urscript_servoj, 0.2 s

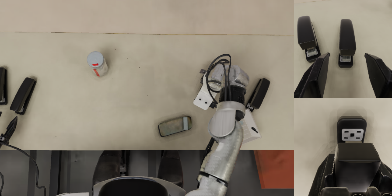R joints -87 -39 108 75 -18 -65 32, 350 -229 14, 11 -6 -99, 45 89 0, 29. L joints 29 65 19 26 -62 -11 -52, 208 391 68, 87 -23 -43, -25 -97 0, 43. Camera 153 -2 855, 16 -3 -99, 3 -100 3
servoj([-1.5217, -0.6771, 1.8937, 1.3167, -0.3209, -1.1334, 0.5539]) # right
rq_move(165) # right
servoj([0.5003, 1.1340, 0.3393, 0.4614, -1.0862, -0.1860, -0.9015]) # left
rq_move(120) # left

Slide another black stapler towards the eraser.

servoj([-1.5640, -0.7721, 1.8820, 1.1204, -0.2331, -1.0397, 0.6756]) # right
rq_move(255) # right
rq_move(119) # left
